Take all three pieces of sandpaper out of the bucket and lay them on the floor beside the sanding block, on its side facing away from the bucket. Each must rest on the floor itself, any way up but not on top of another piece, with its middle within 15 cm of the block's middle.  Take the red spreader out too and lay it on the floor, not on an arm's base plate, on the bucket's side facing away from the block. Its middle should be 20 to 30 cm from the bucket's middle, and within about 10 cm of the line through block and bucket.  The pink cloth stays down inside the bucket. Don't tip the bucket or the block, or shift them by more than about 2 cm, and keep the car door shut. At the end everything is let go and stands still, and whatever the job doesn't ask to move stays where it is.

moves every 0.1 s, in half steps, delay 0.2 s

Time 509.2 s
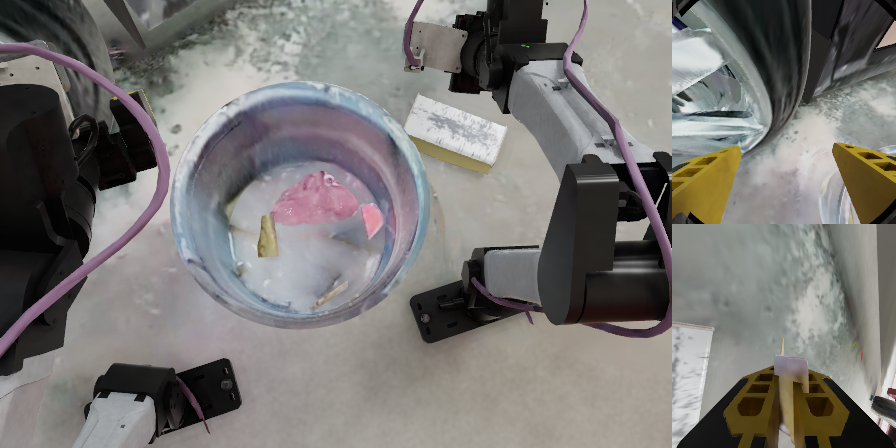C574 R545679370482577562510439579007 L438626316476558578595498531095

R504522522514504503494
R501514521514504503494
R500512517512504504494
R501514515510504503494
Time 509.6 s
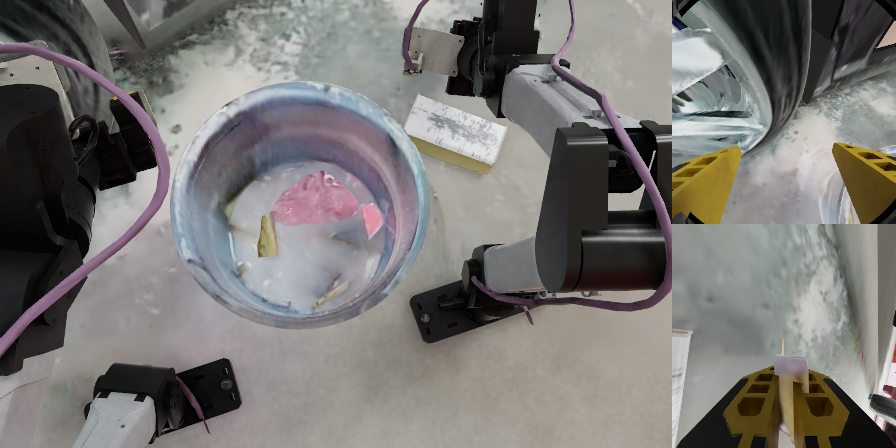C574 R546685372483575564511437577007 L438626316476558578595498531095

R502516510508506503494
R502516510508506503494
R501518508508506503494
R502514506506506504494
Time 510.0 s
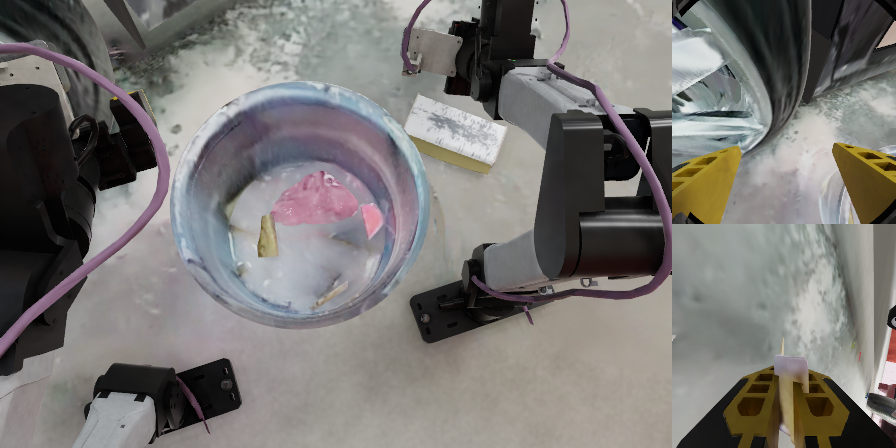C574 R546687374483573566511435575007 L438626316476558578595498531095

R501508504506506504494
R501502504506506504494
R501502502505506502515
R502506499503506503515
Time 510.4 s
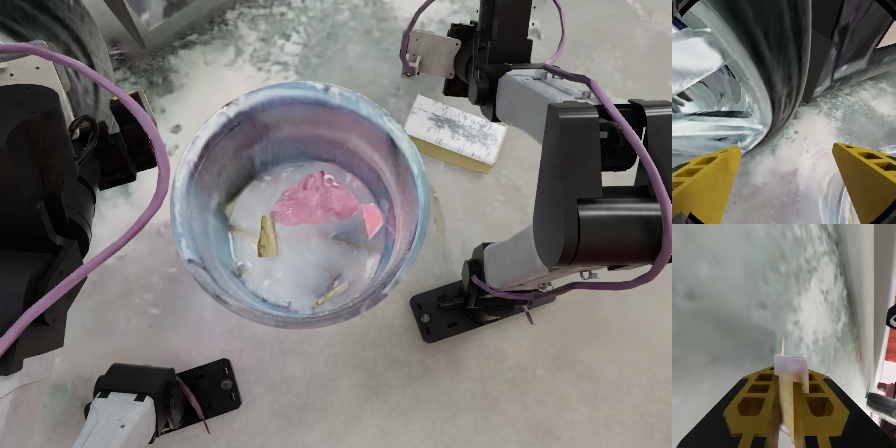C574 R546688375483573567511434575007 L438626316476558578595498531095

R502506499503506503512
R502506499
R501502502
R499498503
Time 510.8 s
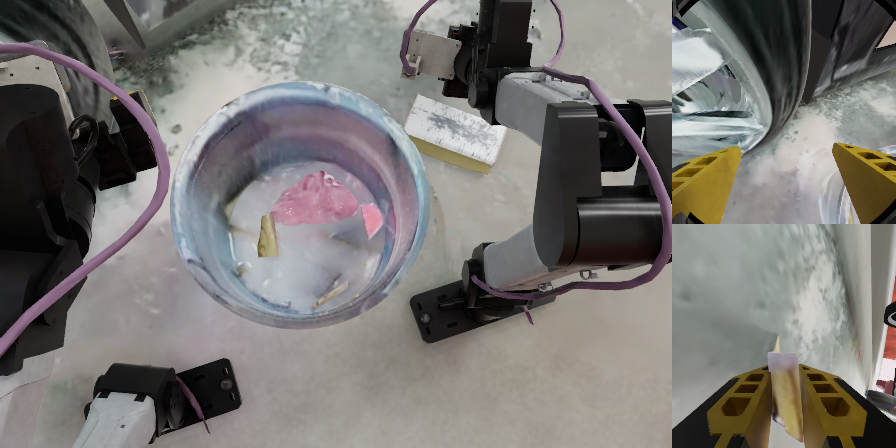C574 R546689374483572568513434574020 L438626316476558578595498531095

hold
hold
hold
hold
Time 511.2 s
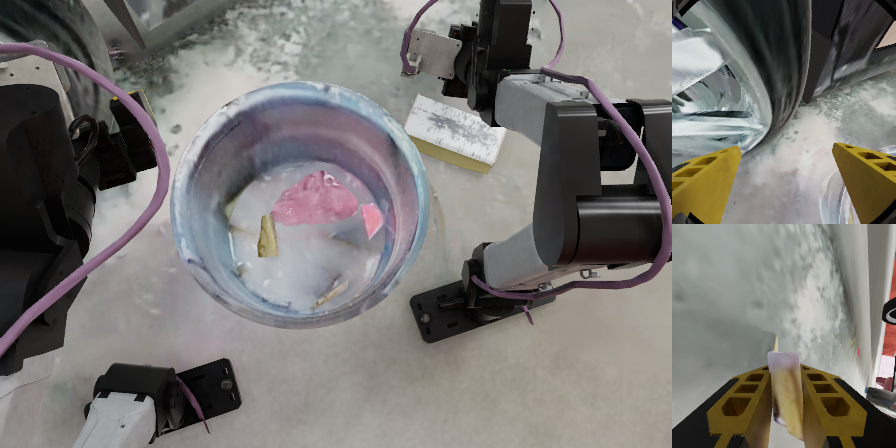C574 R546689375484571569515433573020 L438626316476558578595498531095

R503488484
R506474470
R510438453
R512406446
R492400445492506507524
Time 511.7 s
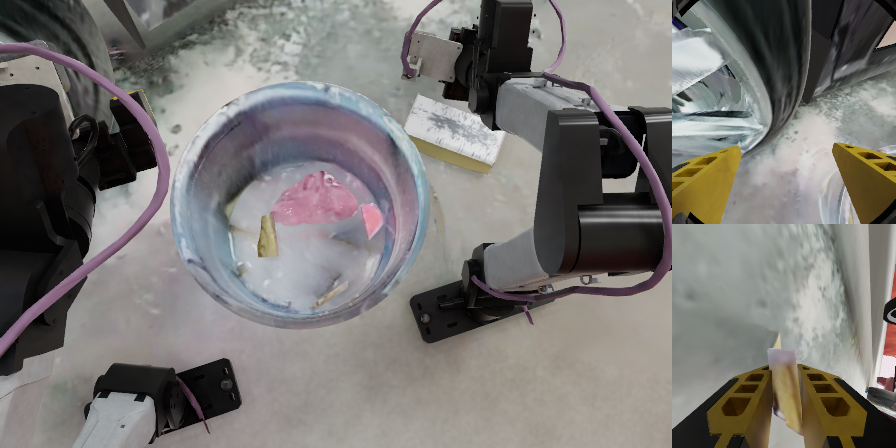C574 R547686372484571569515433573020 L438626316476558578595498531095

R469410447482512513524
R452416446470522522513
R445418435466530528500
R450414425462538529500
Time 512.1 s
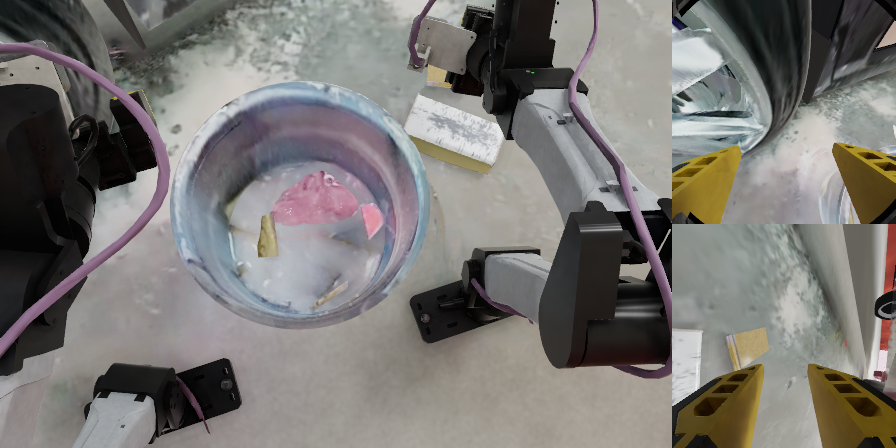C574 R543669366483570569521434572043 L438626316476558578595498531095

R454412419462542529500
R455412415462544529500
R457416409462544529500
R457422403462546529500
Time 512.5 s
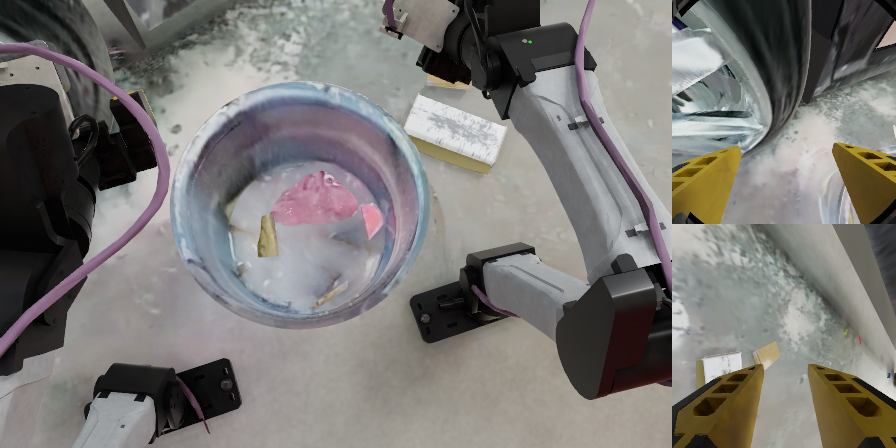C574 R532653359482577562541449575044 L438626316476558578595498531095

R459426402462546529500
R460444406462544525500
R464460411464544522500
R475476422468538517500
